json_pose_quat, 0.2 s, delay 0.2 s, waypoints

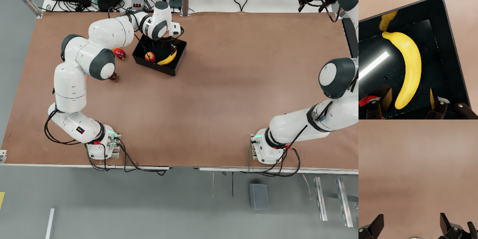R 526 -570 482, -7 -2 -100, -4 -100 2, 89. L 562 120 116, -3 -3 -100, -61 -79 4, 64. Camera -206 13 1176, 27 2 -96, 3 -100 -1
{"right": {"position": [0.526, -0.570, 0.482], "rotation": [0.010, 0.999, -0.019, -0.035], "gripper": 0.089}, "left": {"position": [0.562, 0.120, 0.116], "rotation": [0.018, 0.945, -0.325, -0.007], "gripper": 0.064}}

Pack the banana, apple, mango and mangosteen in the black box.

{"left": {"position": [0.576, 0.106, 0.035], "rotation": [0.020, 0.946, -0.322, 0.000]}}
